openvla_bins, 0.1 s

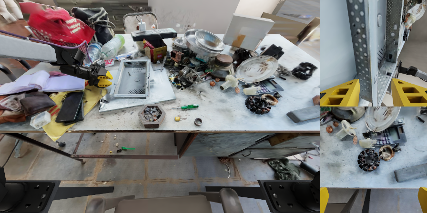R 475 -136 253, -1 8 100, 100 -1 1, 93. L -248 -130 562, 91 22 35, 41 -54 -74, 31. Camera 440, 0 -58 -82

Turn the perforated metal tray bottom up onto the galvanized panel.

128 128 128 128 128 128 255 130 128 129 128 128 128 83
